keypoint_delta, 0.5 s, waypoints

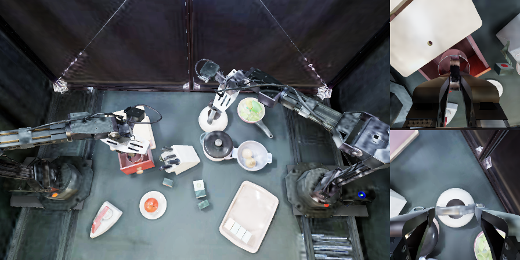R 73 738 419, -37 90 22, 49 -1 87, 60. L -217 792 239, 2 100 0, 95 -2 -30, 5. Camera 922, 0 93 38, 100 0 0

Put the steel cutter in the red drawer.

R500500500498500496502500504 L501520499491500501500499498
